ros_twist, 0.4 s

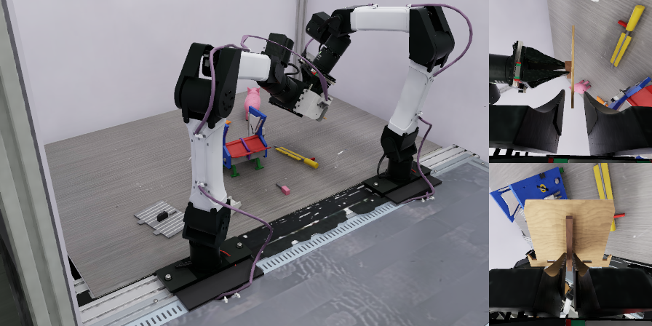R 248 -175 187, 21 52 -83, -33 -76 -56, 8. L 223 -112 209, 15 -78 -61, -5 61 -79, 29. Camera -726 720 745, 71 -50 -50, -58 -82 0

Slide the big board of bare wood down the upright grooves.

right_twist: {linear: {x: 0.000, y: 0.000, z: 0.000}, angular: {x: 0.00, y: 0.00, z: 0.00}}
right_gripper: {position: 0.000}
left_twist: {linear: {x: 0.001, y: 0.001, z: 0.001}, angular: {x: 0.00, y: 0.00, z: -0.01}}
left_gripper: {position: 0.031}
